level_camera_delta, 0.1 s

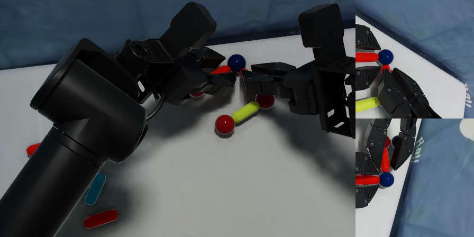R 129 729 408, -49 70 52, 83 18 54, 18. L 77 730 420, 56 71 44, 54 9 -84, 30. Camera 761, 0 91 41, 100 0 0

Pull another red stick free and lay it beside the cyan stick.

R500500500500500500482 L500500500500500500470
